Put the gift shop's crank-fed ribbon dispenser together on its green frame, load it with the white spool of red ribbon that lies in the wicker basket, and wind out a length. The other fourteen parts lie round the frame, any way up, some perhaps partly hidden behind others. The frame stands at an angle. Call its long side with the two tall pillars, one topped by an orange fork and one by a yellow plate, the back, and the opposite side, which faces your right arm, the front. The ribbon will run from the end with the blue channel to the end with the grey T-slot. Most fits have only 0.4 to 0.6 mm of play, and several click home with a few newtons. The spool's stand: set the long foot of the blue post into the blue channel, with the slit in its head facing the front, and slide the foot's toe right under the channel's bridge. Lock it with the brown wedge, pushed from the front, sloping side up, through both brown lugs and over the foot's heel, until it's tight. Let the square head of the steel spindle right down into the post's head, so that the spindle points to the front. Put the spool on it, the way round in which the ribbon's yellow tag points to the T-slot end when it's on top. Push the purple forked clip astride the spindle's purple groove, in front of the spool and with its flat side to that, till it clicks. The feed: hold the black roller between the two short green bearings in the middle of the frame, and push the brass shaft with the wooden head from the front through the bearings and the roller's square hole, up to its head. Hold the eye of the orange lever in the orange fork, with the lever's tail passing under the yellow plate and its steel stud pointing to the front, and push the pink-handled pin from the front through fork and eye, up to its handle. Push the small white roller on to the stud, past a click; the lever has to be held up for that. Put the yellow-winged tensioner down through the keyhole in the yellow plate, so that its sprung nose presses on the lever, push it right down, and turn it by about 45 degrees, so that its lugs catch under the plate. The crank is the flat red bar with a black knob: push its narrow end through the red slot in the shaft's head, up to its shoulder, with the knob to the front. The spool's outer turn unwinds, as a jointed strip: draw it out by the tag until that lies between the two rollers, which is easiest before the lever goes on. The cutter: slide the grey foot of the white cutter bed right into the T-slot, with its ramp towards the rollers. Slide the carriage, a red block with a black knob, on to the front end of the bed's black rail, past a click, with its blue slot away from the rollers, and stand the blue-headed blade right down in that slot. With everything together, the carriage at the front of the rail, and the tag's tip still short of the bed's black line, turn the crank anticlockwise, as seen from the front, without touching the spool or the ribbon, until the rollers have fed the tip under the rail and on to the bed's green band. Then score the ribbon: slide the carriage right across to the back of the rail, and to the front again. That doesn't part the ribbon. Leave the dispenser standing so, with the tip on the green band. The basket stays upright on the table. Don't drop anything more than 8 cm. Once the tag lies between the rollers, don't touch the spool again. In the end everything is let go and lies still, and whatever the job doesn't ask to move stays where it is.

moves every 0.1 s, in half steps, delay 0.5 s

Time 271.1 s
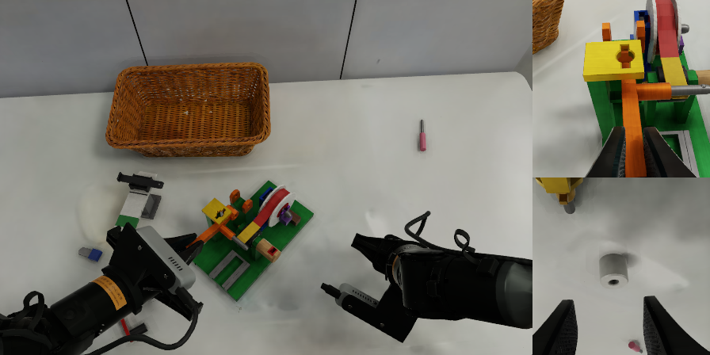C559 R555658308520588544410498545035 L476644310556547568576502435010

R498502506 L504496504
R498500504 L502496504
L502496504
hold
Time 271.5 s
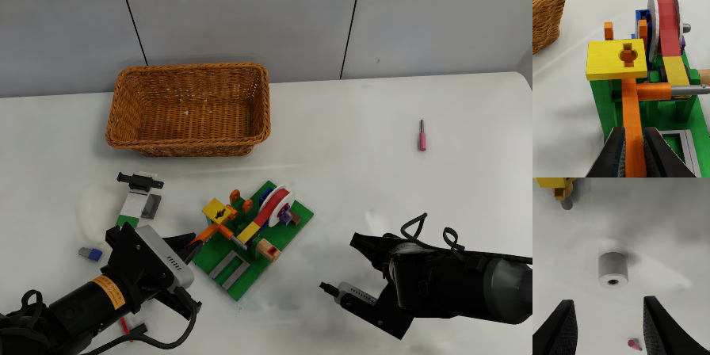C559 R556659310522587545410500544035 L476644310556547568576502435010

hold
hold
hold
hold
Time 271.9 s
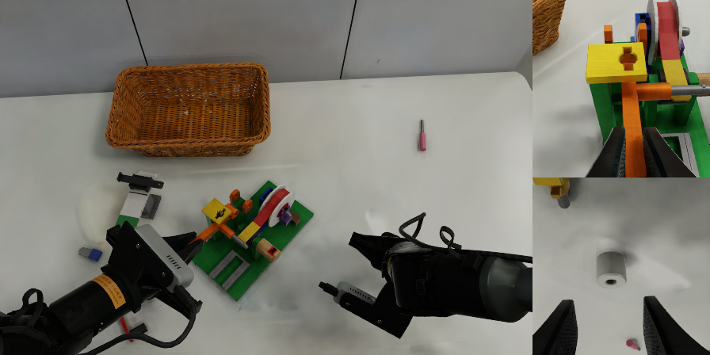C559 R555659310522586545410501544035 L476644310557546568576501435010

L502500500
L504498500
L504500502
L504500502
L504502504
L504504506
L504504506
L504504506
L506504504
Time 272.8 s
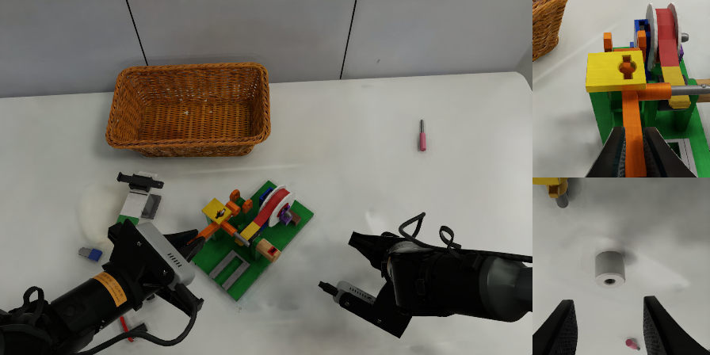C559 R555659310522586545410500544035 L477643311558545568576501435010

L502506502
L500506500
L498506498
L498506498
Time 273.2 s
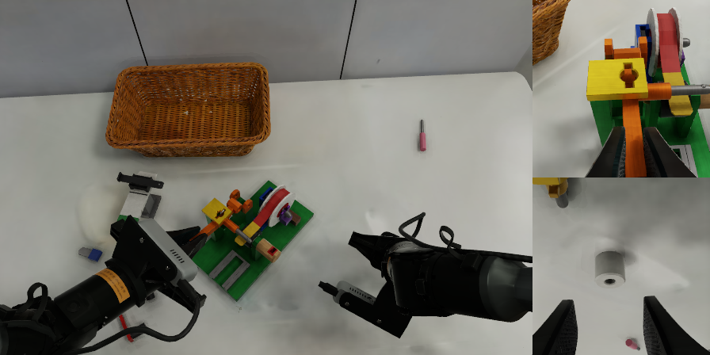C559 R555659310522586545410500544035 L477642312558545568576501435010

L498506498
L498506498
L498506498
hold
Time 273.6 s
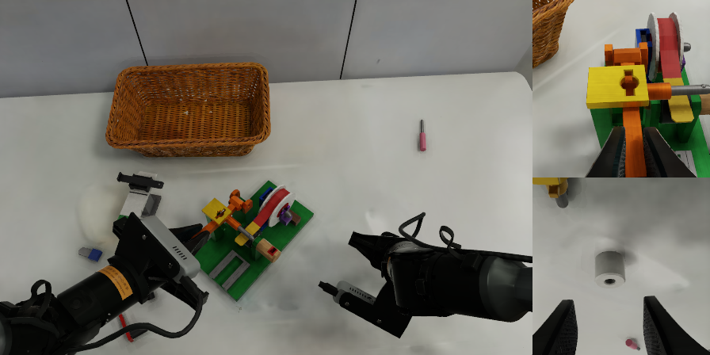C559 R555659310522586545410500544035 L478642313558545568576501435010

hold
hold
L504500504
L507500509
L511500513
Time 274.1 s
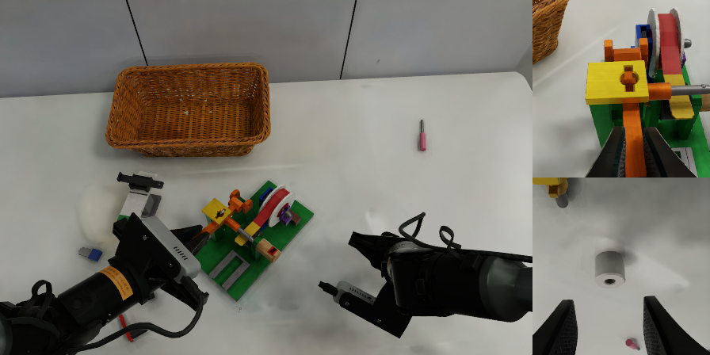C559 R555659310522586545410500544035 L478643313557546568576500435010

L511500515
L509500511
L504500504
hold
hold
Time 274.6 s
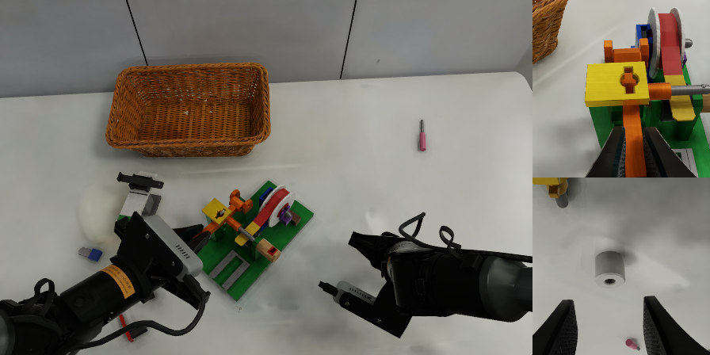C559 R555659310522586545410500544035 L479643313557546568576501435010

hold
R498502500508510495500
R494504500515520489500
R492502499523528486500
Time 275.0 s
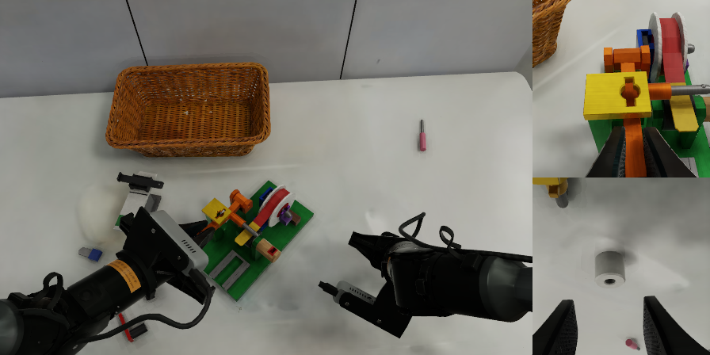C559 R555659310522586545410500544035 L480643315557546568576501435010

R490500501525532486500
R492498501527532484500
R492498499529532484500
R496498500521522490500
R500496500512512495500
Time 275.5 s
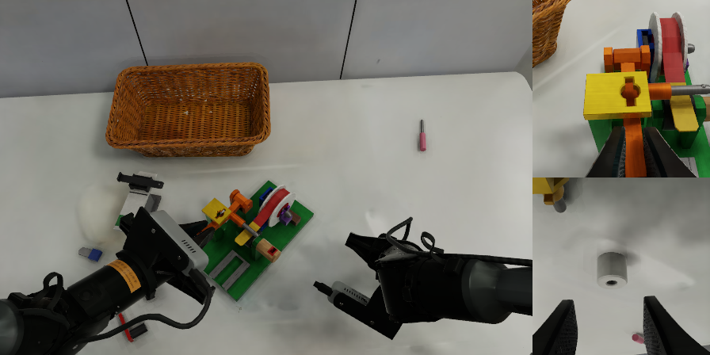C559 R555660310529583547413502549035 L480643315557546568576501435010

R502496500504504498500
R504498500
hold
hold
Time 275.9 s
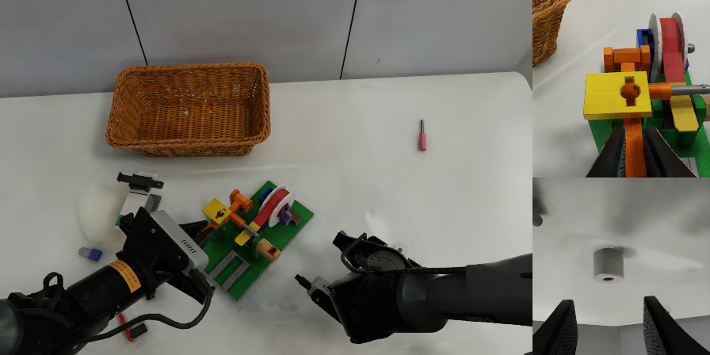C559 R553660310544573552422502563035 L480643315557546568576501435010

hold
R513512511
R520524520
R521528518
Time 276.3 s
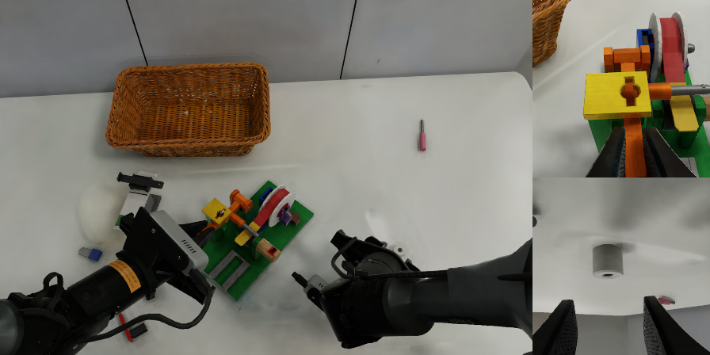C559 R553660310547571553424501565035 L480643315557546568576501435010

R519530516
R517528511498500502500
R515526511
R515524507
R512518503
R512518501
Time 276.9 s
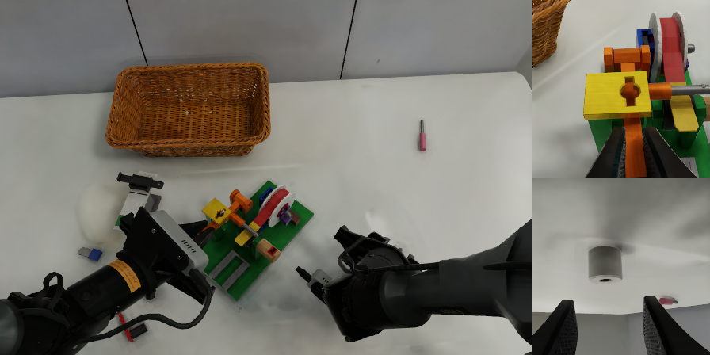C559 R555662313548569554425501566035 L480643315557546568576501435010

R512518503
R512520503
R512518503
R508514499
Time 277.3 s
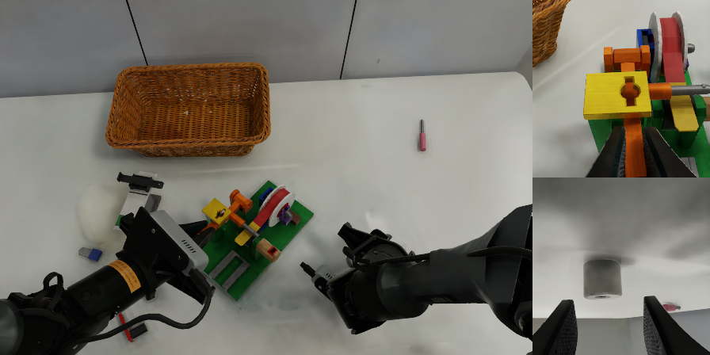C559 R557665315548569554425500566035 L480643315557546568576501435010

R506510496
R506510494
R507508493
R507508493
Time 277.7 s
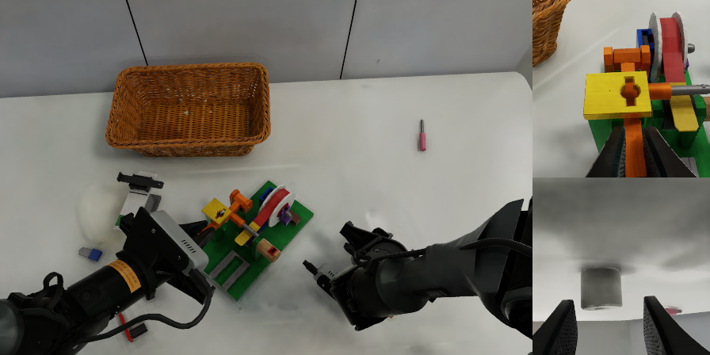C559 R558667317547569554425500566035 L480643315557546568576501435010

R507508493
R504506494
R502504496
hold
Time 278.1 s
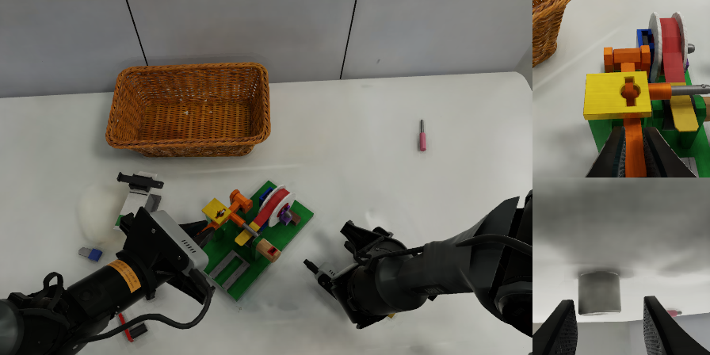C559 R558667318547569554425500566035 L480643315557546568576501435010

hold
hold
hold
R500500500502500500464
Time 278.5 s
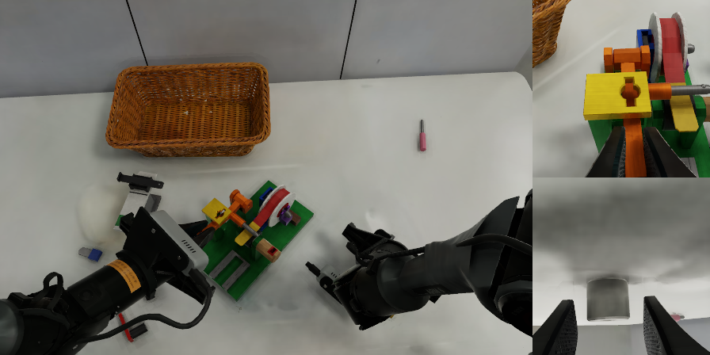C559 R559668317547570553425501566035 L480643315557546568576501435010

R500500500502500500464
R500500500500500500479
R498500500500500498479
R498500500500498498479
R498474500500500500490
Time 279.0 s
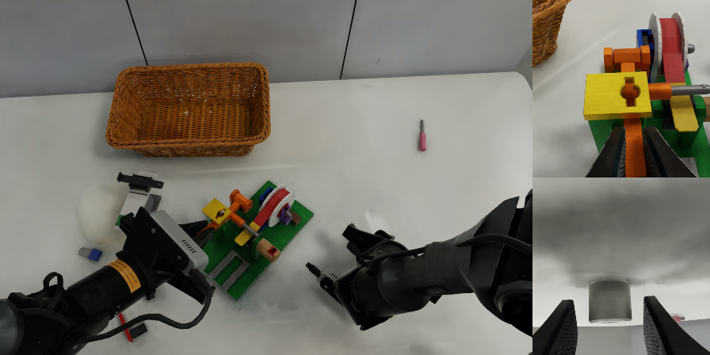C559 R559668316547570553425501566028 L480643315557546568576501435010

R498450498500502502490
R487426489503510516490
R476412480506520529490
R467414467505524539490
R465418461500524544490
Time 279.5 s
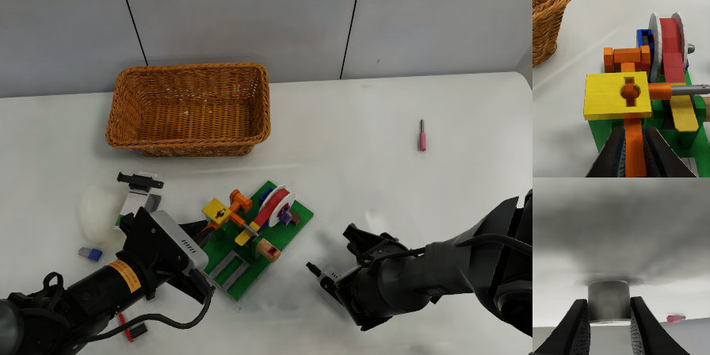C559 R559668317547570553425500566021 L480643315557546568576501435010

R466426453496522546490
R464432449492520548490
R458448444488516547490
R452460442484514547490
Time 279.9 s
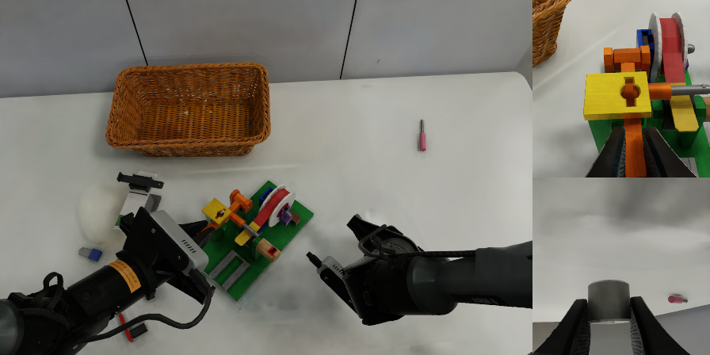C559 R557658314543574552429492570021 L480643315557546568576501435010

R445476441482512549490
R436486443480510549490
R424500448478512550490
R413510453476512552490
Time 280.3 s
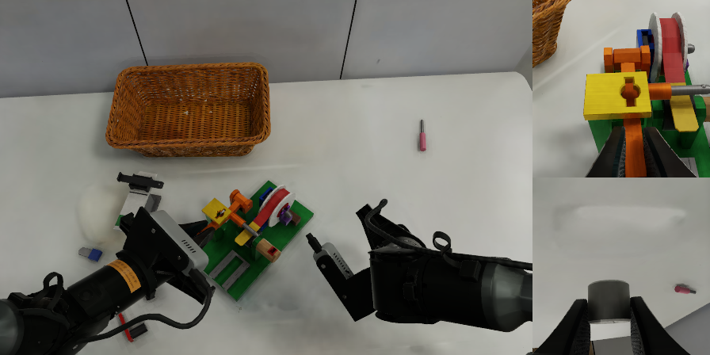C559 R552647307529584546442477578021 L480643315557546568576501435010

R409514459478514552490
R409516463478516550490
R414516469478522546490
R418516473478526544490
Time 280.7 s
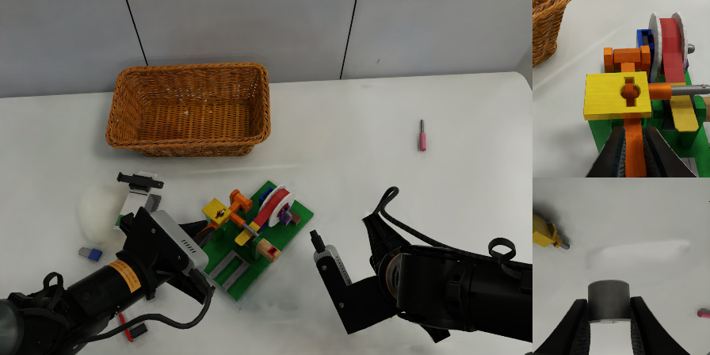C559 R546645298513593535454474585021 L480643315557546568576501435010

R421510482480528545490
R423506488480530545490
R426500496482534545490
R429498504485536543490
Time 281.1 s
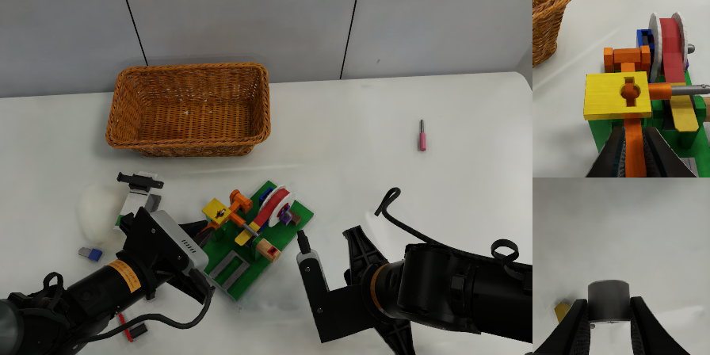C559 R533648291491597523467475591021 L480643315557546568576501435010

R435494513487538541490
R438490521489540541490
R445488530491542539490
R451486536493542538490
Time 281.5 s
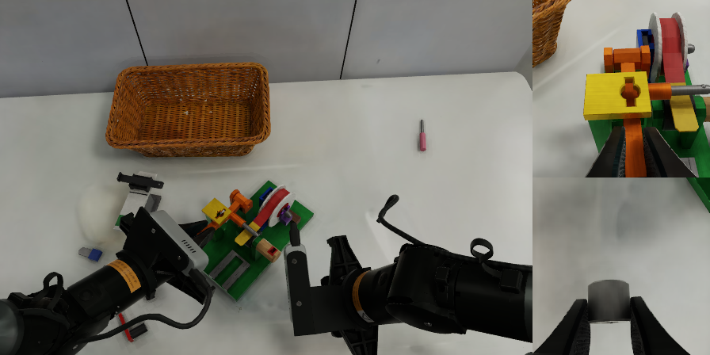C559 R522651287473595516485480597021 L480643315557546568576501435010

R458484545495544536490
R464484551497546536490
R473484558499548532490
R481484563499548532490
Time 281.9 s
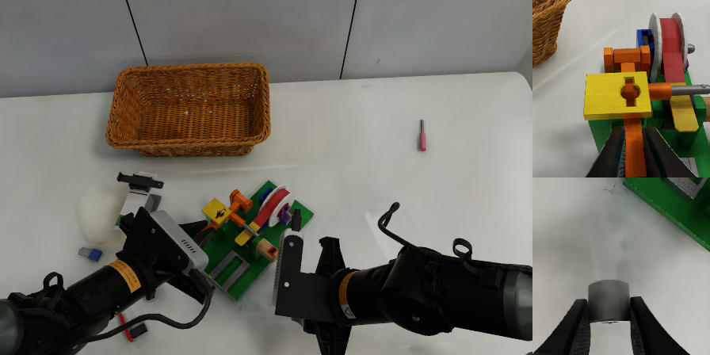C559 R513652288457589515507487599021 L480643315557546568576501435010

R491484561502546528490
R497486558502540524490
R500486550505534518490
R499488538503524514490
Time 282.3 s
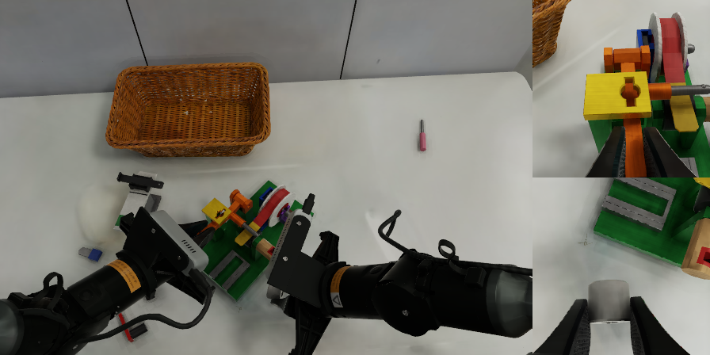C559 R507651293447581523531493595021 L480643315557546568576501435010

R495488532503518510490
R492490527505512508490
R490488529506510506490
R487486531505510508490
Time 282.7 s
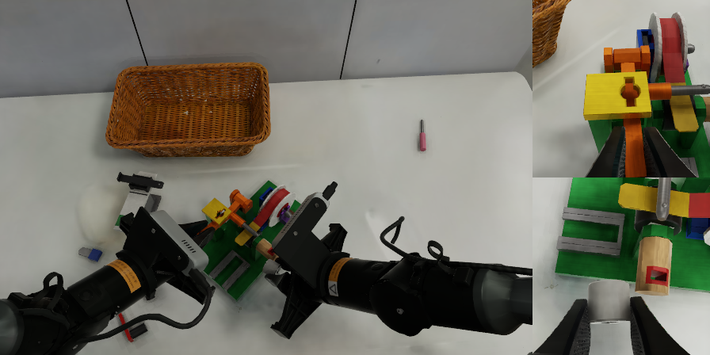C559 R505651301444575536553499585021 L480643315557546568576501435010

R485482533505512508490
R481478535505512510490
R484478529505508508490
R486480523505506508490
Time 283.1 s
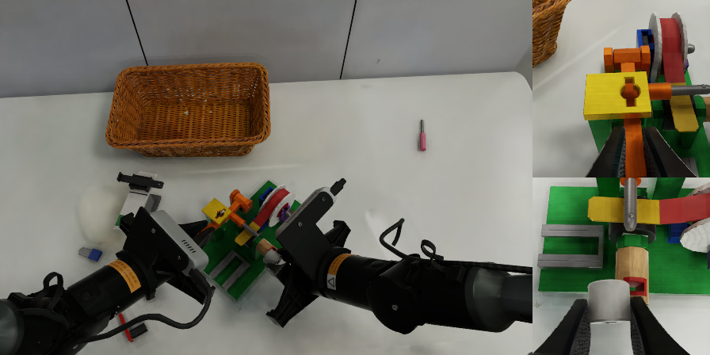C559 R506651305445573540560501580021 L480643315557546568576501435010

R488480519506504506490
R489480517506504506490
R489482517506504506490
R489482515506504506490
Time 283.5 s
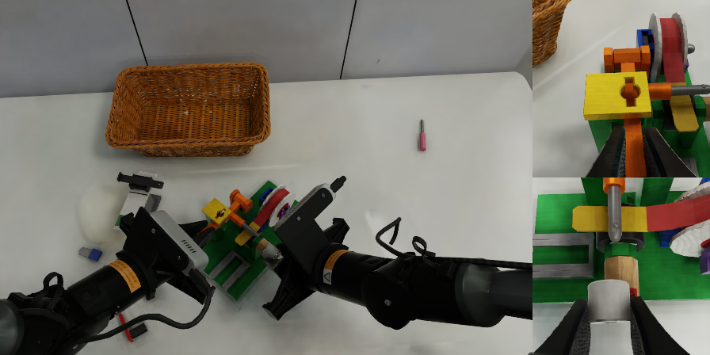C559 R505652307446573542563501578021 L480643315557546568576501435010

R491484513506504506490
R495488510
R498494504
hold
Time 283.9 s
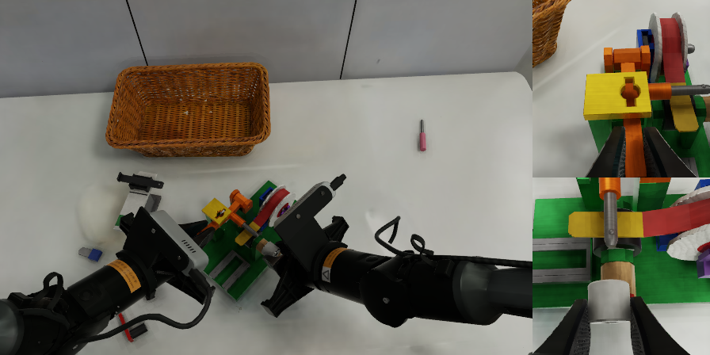C559 R505652308446572543563502577021 L480643315557546568576501435010

hold
hold
R498496502
R496494504498500502490
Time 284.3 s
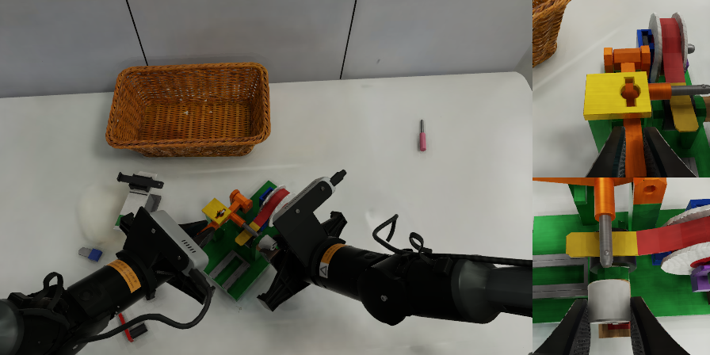C559 R504650309445570545565501576021 L480643315557546568576501435010

R496494502
R498498500
R498502496
R500502496
R500504496
R500504496
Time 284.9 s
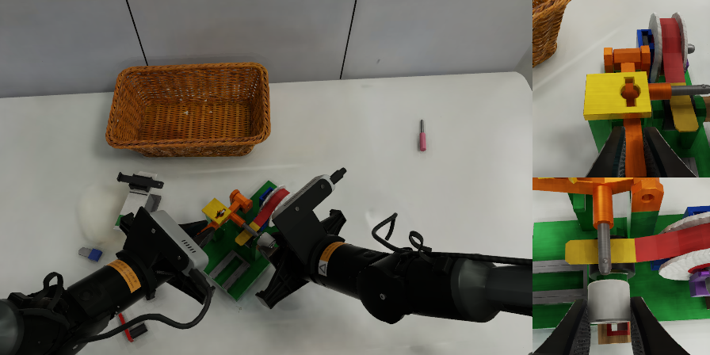C559 R503649310445569546565502576021 L480643315557546568576501435010

R496504498
R494502502
R492502505
R491502507
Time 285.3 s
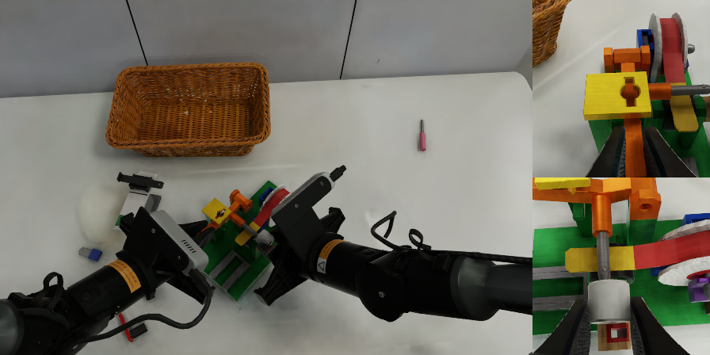C559 R503648311444569546566502575021 L480643315557546568576501435010

R494504506
R494500506
R498498506
R498498504
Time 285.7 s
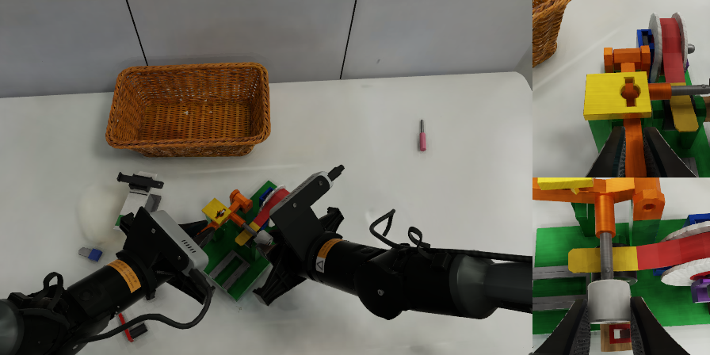C559 R502648311444569545565503576021 L480643315557546568576501435010

hold
hold
hold
R494500506
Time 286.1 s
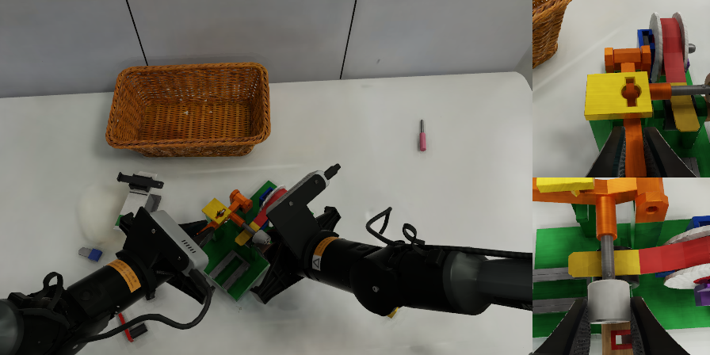C559 R501649311445570545565503576021 L480643315557546568576501435010

R489500509
R491498507
R491498507
R489498509
R489498509
R489498509
R489500511
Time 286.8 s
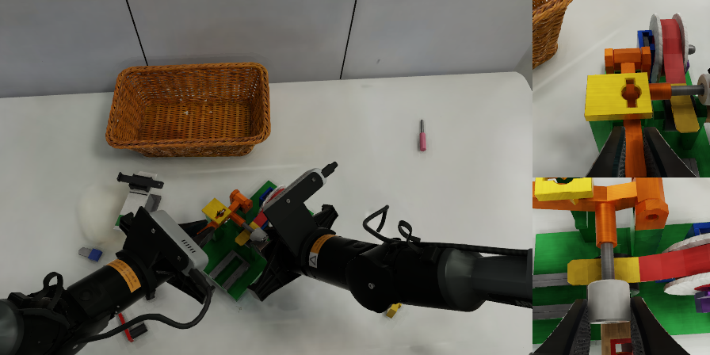C559 R500649312445570545565503576021 L480643315557546568576501435010

R489500509
R489500509
R489500509
R489500509
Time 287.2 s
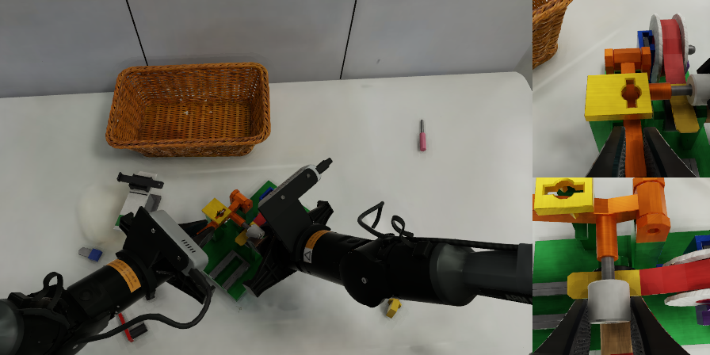C559 R499649313445570545565503576021 L480643315557546568576501435010

R494500506
R498500502
R498498504
R498498504
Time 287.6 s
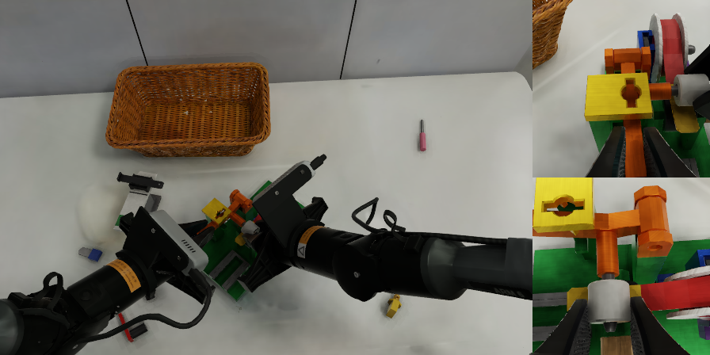C559 R497649315444570545565503576021 L480643315557546568576501435010

R498498504
R498498502
R498498502
hold
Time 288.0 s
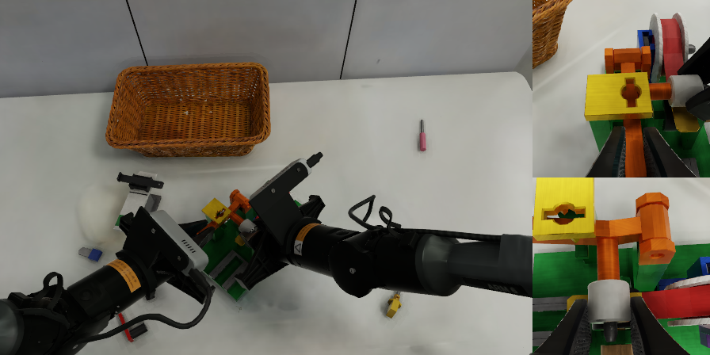C559 R496649316445570545565503576021 L480643315557546568576501435010

R498498502
R498498502
R498498502502500502514
R498498502502500502509
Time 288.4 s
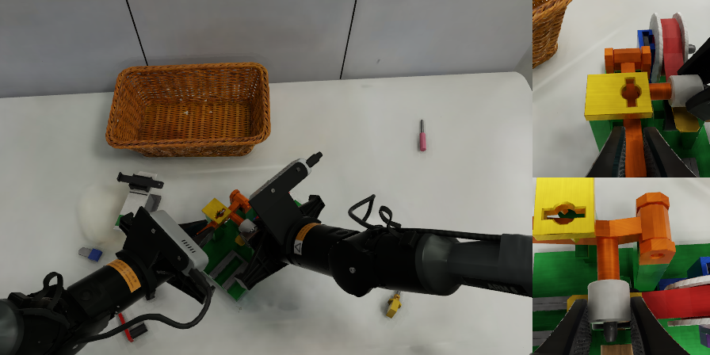C559 R496649316445570544565503576021 L480643315557546568576501435010

R498498502502500502507
hold
R504504496
R504504496
R511498491498500498500
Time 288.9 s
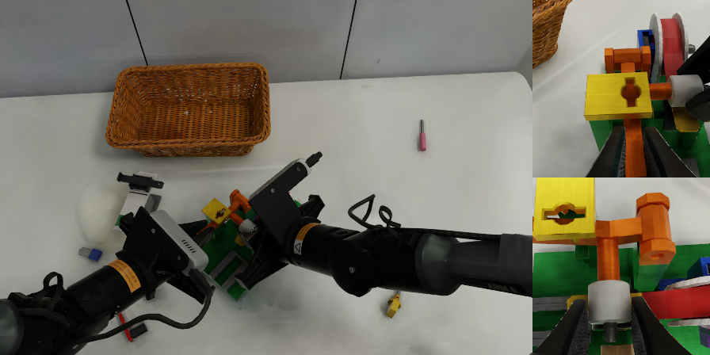C559 R496649316444570545565503576027 L480643315557546568576501435010

R517494483496500496500
R524486478
R526478472
R526470496488502503500
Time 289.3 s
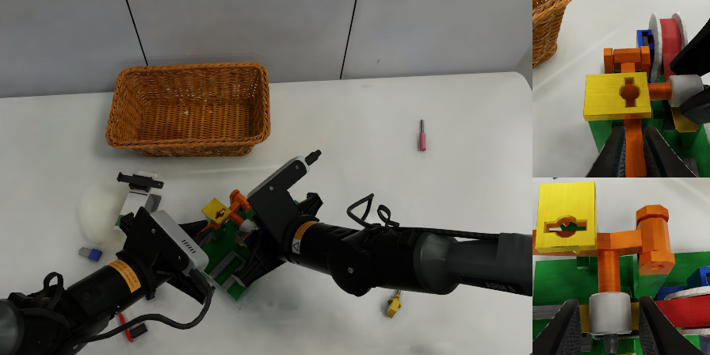C559 R495648316444569545565503576031 L480643315557546568576501435010

R522466520479506510500
R524466546475510514500
R525462560475512516500
R525462560477512514500
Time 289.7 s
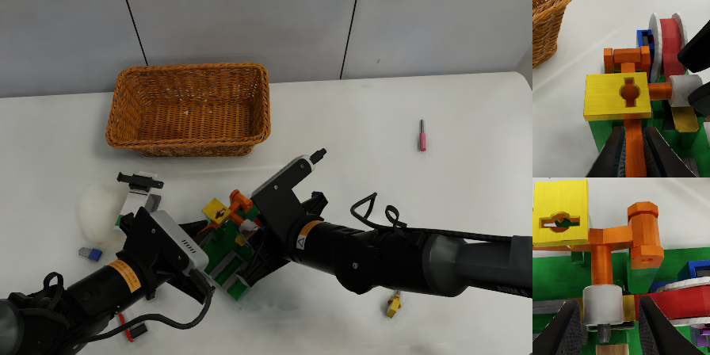C559 R497647316445569546566502575031 L480643315557546568576501435010

R536474557477512508494
R544488554476514502494
R554502552474516496500
R538508531480510496500
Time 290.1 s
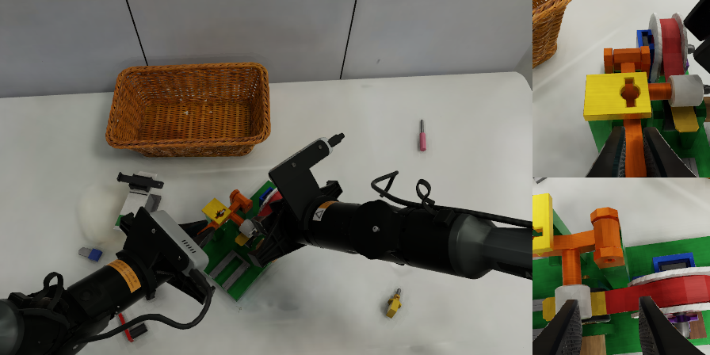C559 R502643321445572543570511571031 L480643315557546568576501435010

R540512529480510494500
R547514534481512492500
R559516545479518490500
R544512530485512493500
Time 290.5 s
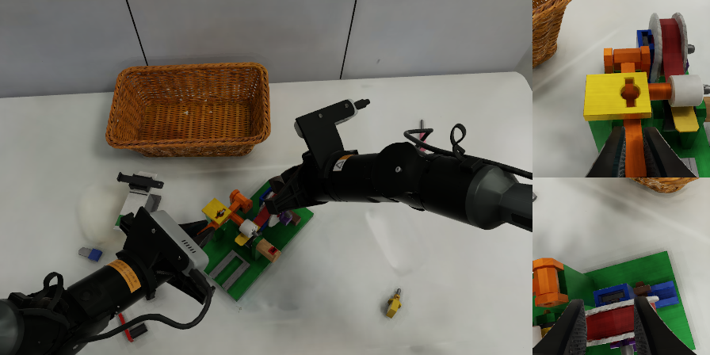C559 R509638333446574540576522561025 L480643315557546568576501435010

R544514530485512493500
R550518532483514491500
R561520543481518488500
R546516530487514491500
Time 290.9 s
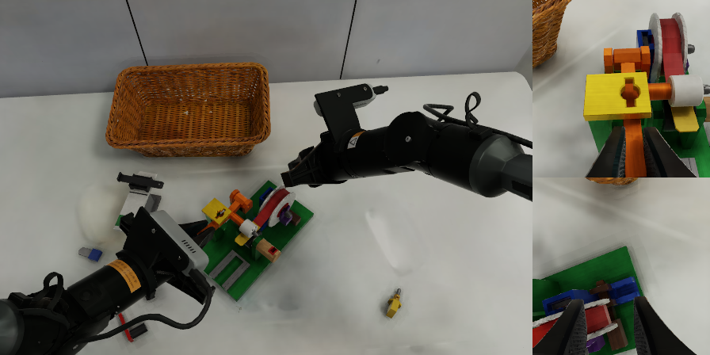C559 R516640340452579538581525552025 L480643315557546568576501435010

R546518528487514491500
R552520530485516491500
R565524539483520491500
R548518526487514493500
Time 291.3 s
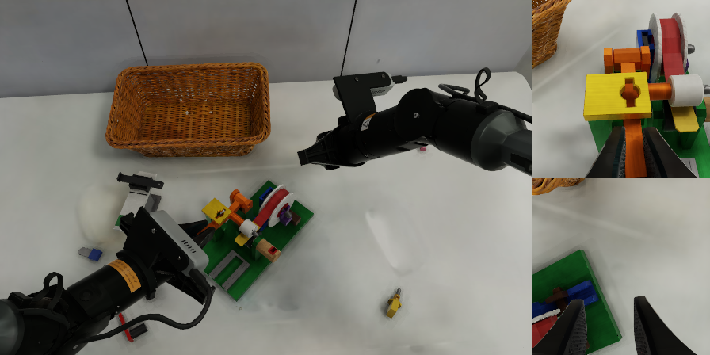C559 R525642347459584536587525542025 L480643315557546568576501435010

R550518524487514491500
R556520527487516491500
R570524532485520489500
R553518520489514491500
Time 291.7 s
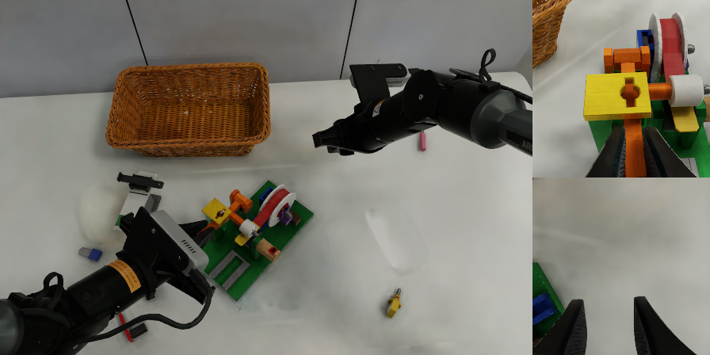C559 R533645354467588534592522532025 L480643315557546568576501435010

R555518516487516491500
R561518519487518491500
R574522524485522489500
R557516515489516491500
